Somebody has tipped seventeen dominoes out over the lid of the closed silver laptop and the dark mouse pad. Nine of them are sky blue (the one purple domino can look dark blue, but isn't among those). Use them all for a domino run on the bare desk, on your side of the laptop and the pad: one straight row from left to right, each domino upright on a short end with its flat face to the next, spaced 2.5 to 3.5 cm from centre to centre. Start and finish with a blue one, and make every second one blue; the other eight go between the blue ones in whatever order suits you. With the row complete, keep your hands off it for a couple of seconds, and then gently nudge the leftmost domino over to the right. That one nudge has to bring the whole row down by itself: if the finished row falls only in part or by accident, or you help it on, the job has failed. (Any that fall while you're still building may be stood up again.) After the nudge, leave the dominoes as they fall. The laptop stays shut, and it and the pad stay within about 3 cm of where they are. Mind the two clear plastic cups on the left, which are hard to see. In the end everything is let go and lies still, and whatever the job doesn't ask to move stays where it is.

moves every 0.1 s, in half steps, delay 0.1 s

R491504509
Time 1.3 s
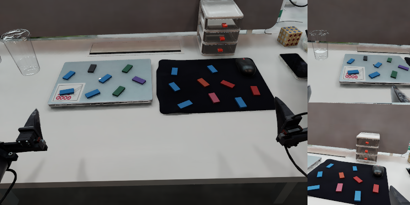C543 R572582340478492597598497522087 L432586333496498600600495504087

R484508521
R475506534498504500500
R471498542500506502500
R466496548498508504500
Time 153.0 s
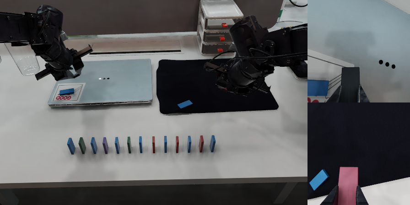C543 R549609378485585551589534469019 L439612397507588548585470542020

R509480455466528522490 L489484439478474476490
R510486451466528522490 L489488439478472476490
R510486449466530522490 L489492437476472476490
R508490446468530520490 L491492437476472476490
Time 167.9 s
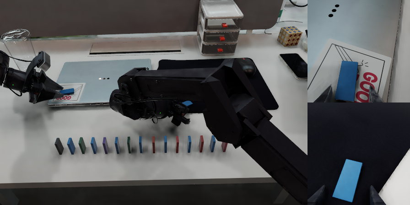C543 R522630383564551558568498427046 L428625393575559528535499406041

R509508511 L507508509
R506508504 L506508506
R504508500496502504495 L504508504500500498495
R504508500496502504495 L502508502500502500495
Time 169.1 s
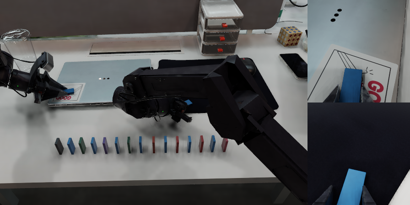C543 R522630385563550559568500427028 L429625395577557530536501407022

R504508496494502500494 L498508496498500502494
R506508496494500500494 L498506496498500502494
R506506496496500500494 L498508496498500502495
R504508496494502502494 L498508496498500502495
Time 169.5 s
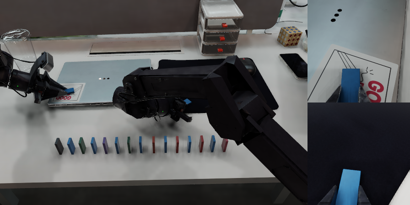C543 R523630385564549559568500427021 L429625395577556530536501407020

R502508494494502504494 L498506496498500502507
R502508494494502502494 L498508496
R502508496494500502495 L498508498
R502508496494500502507 L498508498
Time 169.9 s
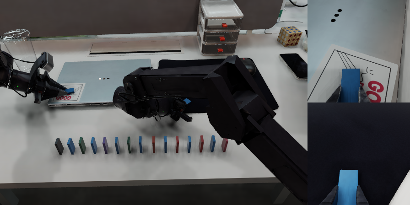C543 R523630385564550559568499427020 L429625395577556530536501407020

R502500494 L498502496
R501492492494502504500 L496496496494500504500
R501480490493504510500 L494486494488492501500
R501466488493506514500 L495478492484486497500
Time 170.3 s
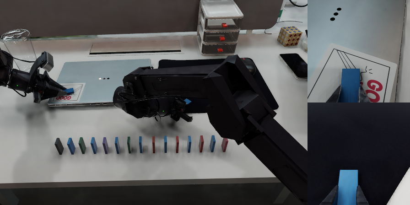C543 R523630384563552557568498426020 L429625394576558528537497407020

R503454490493508518500 L493470489478478494500
R507450488492508521500 L489464491474472494500
R511450487490510523500 L489464487472468494500
R511450487490510523500 L489466485470466494500
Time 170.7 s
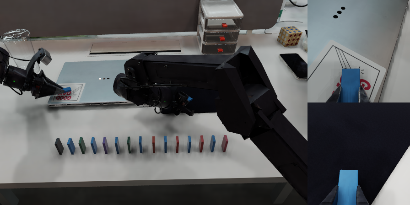C543 R523622382559563551564503423020 L428620391573561530550480416020

R513454485490510523500 L489468483470466494500
R515452483490510525500 L489470481470466494500
R517452481492510525500 L490472477470466494500
R517454481490510523500 L490474477470466494500
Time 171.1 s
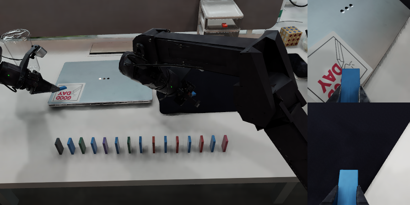C543 R526612378550575543558508419020 L427615386568566531567461437020

R518458479490510523500 L490478475470466494500
R520460479490510523500 L490480475470468494500
R522458478490510523500 L490482473470468494500
R522460478490510523500 L492484469470466494500
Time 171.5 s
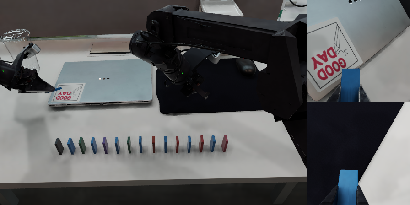C543 R528606375542583536552510415020 L426612381565570531575450457020

R524462476490510525500 L492486469470466494500
R524464474490510525500 L492486471470466494500
R526466474490510525500 L492488469471466492500
R526468472490508523500 L494490467469466492500
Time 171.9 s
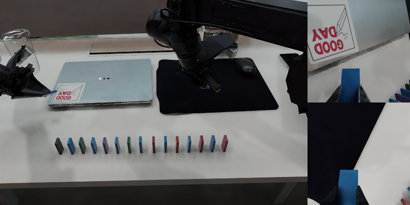C543 R533600371531591528545512411020 L425610375561574529579441485020

R528472470490508525500 L494490467468466494500
R528476470492508525500 L494492467468468494500
R528480472492508525500 L495494465468468494500
R526484472492508525500 L497496466468466494500
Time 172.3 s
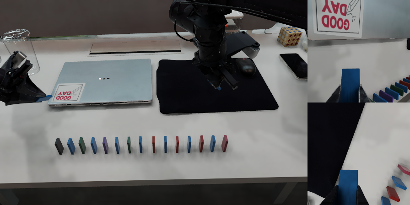C543 R539595365519596520537512408020 L424609369558577526577438514020

R528490470492508525500 L497498466470466494500
R528496470492508525500 L497498466470466494500
R526502472492508525500 L497500466468466494500
R524508472492506525500 L499500466468468494500
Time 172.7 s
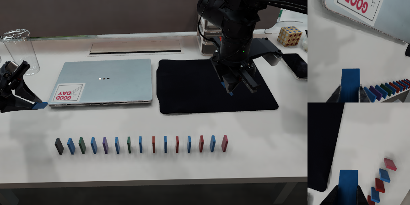C543 R546595358504599513527511404020 L424610361555581521568442544020

R522514474492506527500 L499504466468468494500
R522516476492506527500 L499504466468466494500
R518520477494506528500 L501506466468466494500
R516524477494506526500 L501506466468466494500
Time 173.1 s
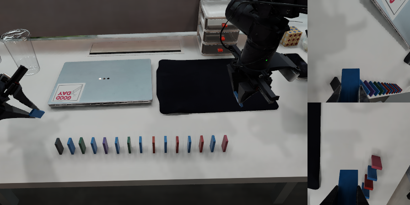C543 R552600352489599506520508402020 L425611355555582516554451568020

R511528481494508526500 L502510468468466494500
R511530483494508528500 L502510468468466494500
R509532485494506528500 L504512470468468494500
R505532486494506528500 L504514470466468495500
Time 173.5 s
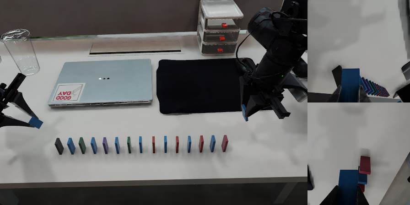C543 R555606348476597502513505401020 L426613350555583511539463584020

R503534490494506528500 L506518472466466495500
R501534490494506528500 L508520473466466493500
R497532492496506526500 L510520479470468494500
R494530494496506524500 L509520485472472496500
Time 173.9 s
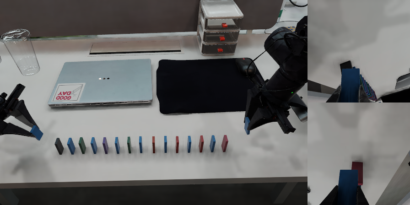C543 R556614345463593498507501400020 L427617345557582505520481596020

R492516499499504516500 L505514492482482497500
R492514501499502514500 L504514494486486497500
R492516501499502514500 L506514494486486497500
R492516499499502514500 L506514496488488497500
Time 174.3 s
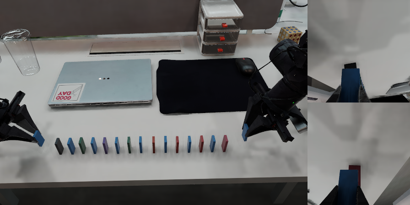C543 R556618344455589497504499400020 L428619343558582502508492599020

R492510501499502512500 L506512498490490497500
R492510501499502510500 L506512500492490497500
R492512499499502510500 L506510498492490497500
R492510499499502510500 L506510500492492497500
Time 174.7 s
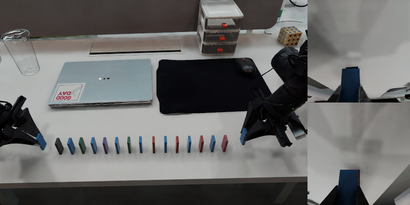C543 R555620344452587497503499400020 L429621343558582501503497600020

R490510501499502508500 L506510500492492497500
R492506501500500506500 L506508500494494498500
R492502501500500506500 L504504500
R492498501
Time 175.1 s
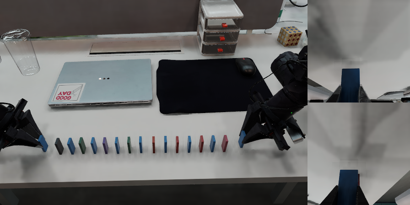C543 R555622344450586497502498400020 L430622343558581500499500600020

R494498502
R494498500
R494498500
R494498500
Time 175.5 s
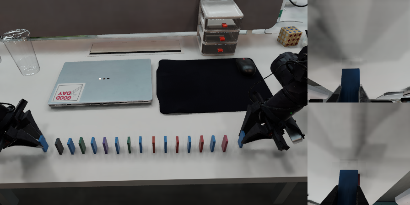C543 R555622344450586497502498400020 L430623343559581500499501600020

R494496502
R494496502
R496498502
hold
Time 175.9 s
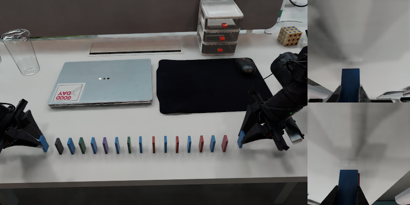C543 R554622344449586497502498400020 L430623343559581500499501600020

hold
R498498500
R496498500
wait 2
R496502500500500502490 L502506500500500500490
R492508499 L506510500
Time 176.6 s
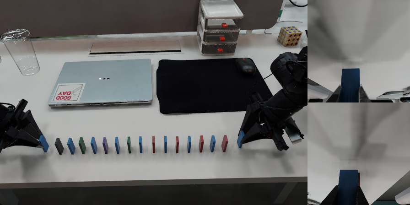C543 R554622344448586497502498400020 L430623343559581500499501600020

R492508499 L504508500
R492508497 L504506502
R492508497 L504508500
R494508500 L504508500
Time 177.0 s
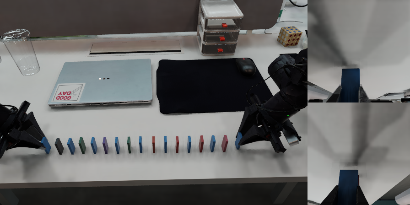C543 R553624343448585497502498400020 L431625342559581500499501600020

R496506500 L504506500
R496504500 L502504502
hold
hold
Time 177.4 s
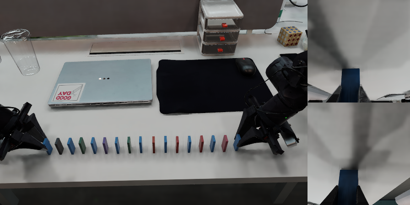C543 R552625343448585497502498400020 L432625342559581500499501600020

hold
hold
hold
R500500500500500500518 L500502500500500500518
R500500500500500500518 L500502500500500500518
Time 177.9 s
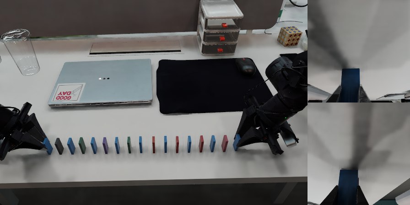C543 R552625343448585497502498400024 L432625343559581500499501600024

R500500500500500500512 L500500500500500500512
hold
hold
hold
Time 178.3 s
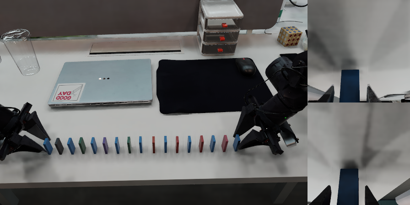C543 R552625343448585497502498400036 L432625343559581500499501600036

hold
R506492500 L494490500
R510482499500498498500 L490482499
R518468499501492492500 L482472499
R524458500503486486500 L476464496
R531454494506480476500 L470458494
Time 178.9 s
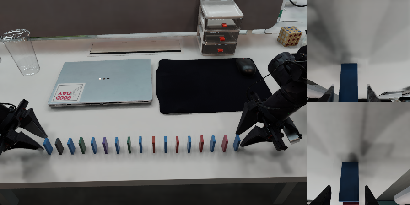C543 R554620344451587496506498400036 L429621343559580501498501600036

R535452491506474470500 L468456494
R533450486504472468500 L464456493500502500491
R531448484504472468500 L462456493500504500491
R524452480504476474500 L463470491498504500485
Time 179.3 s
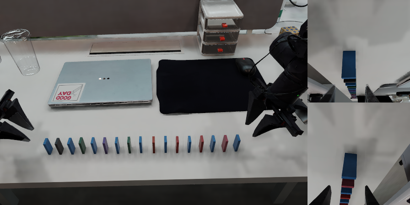C543 R559609343469595493523500403036 L421612344559580502498499600026

R516462479503482480500 L467484491498502500490
R511472483501486484500 L475492492498502500495
R505480484501490486500 L480502495498502500490
R501486484501492488500 L486508495498502500490
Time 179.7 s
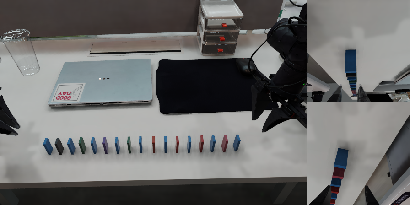C543 R560605340477597491530499405036 L417611343560580501498500600015

R499488486503492490500 L486512495498502500494
R503490490503494492500 L488508497
R501492492503496492500 L490510497500502500491
R497494490503496492500 L492512497500502500491
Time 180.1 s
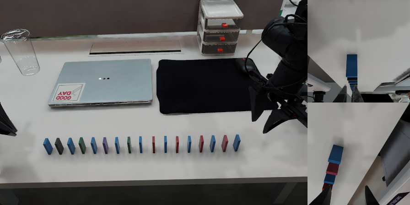C543 R559604338481598491534498406036 L416613343560580500499501600001

R498494494502498494500 L492510497
R502496496 L494508498
R504498496500500494500 L496506498
R504498496 L496504498
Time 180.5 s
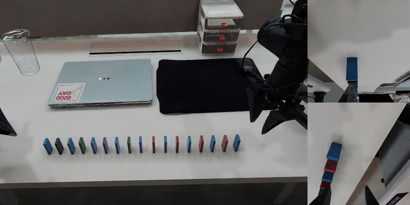C543 R557603337482598491536498407036 L415614343561580500499501600000

R506498496 L496502498
R506498498 L496502498
R506498498 L496502498
R506498498 L496502498
R506498498
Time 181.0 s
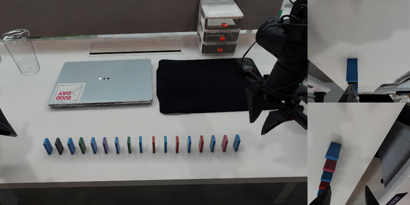C543 R557603337483598491536498407036 L415615343560580500499501600000

R506498498
R504498500
hold
hold
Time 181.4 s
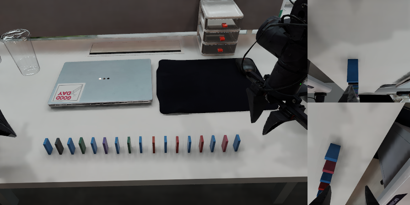C543 R558603337484598491536498407036 L415615343560580500499501600000

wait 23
L508504501
L518510499
L532520500
L540522505
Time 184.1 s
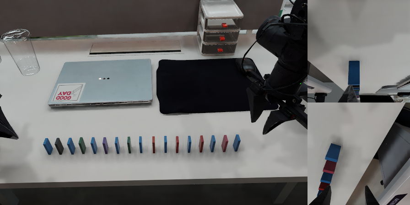C543 R558603337484598492536498407036 L418617342560580498500502600000

L544524507
L542524507
L527512508
L521508508
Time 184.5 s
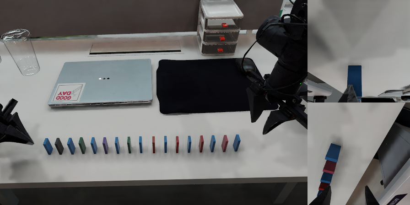C543 R558603337484598492536498407036 L425622342560580498501502600000

L524510506
L526508504
L522500506
L520496505
